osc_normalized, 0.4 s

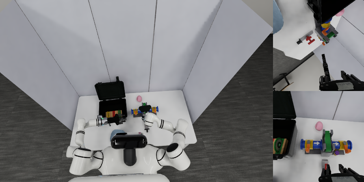R 391 -135 194, 48 -2 -88, 10 -99 7, 31. L 349 68 270, 21 -94 -25, 82 3 58, 43. Camera -125 -44 1376, 56 -1 -83, -4 -100 -2

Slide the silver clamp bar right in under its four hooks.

[-0.045, -0.018, 0.035, 0.010, -0.010, -0.011, 0.02, 0.000, 0.000, 0.000, 0.000, 0.000, 0.000, -0.42]
